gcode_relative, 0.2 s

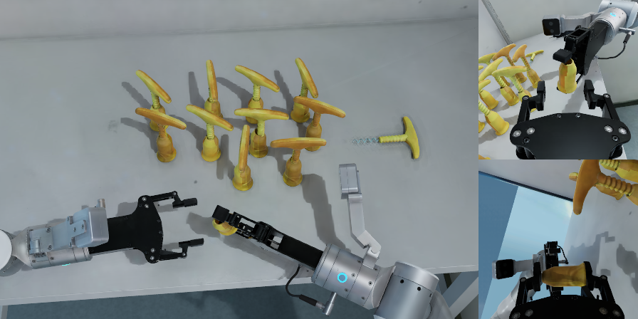R 525 6 95, 44 90 3, 29 -11 -95, 53. L 519 59 99, 18 -98 -1, -94 -17 -31, 47. Camera 149 1 870, 52 -1 -85, -1 -100 1

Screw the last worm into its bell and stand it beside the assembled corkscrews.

T1 G91 G1 X0.0 Y0.0 Z0.0 A0.0 B0.0 C0.0 S12.9
T2 G91 G1 X0.3 Y-14.0 Z-0.6 A-0.3 B0.0 C-0.1 S47.8
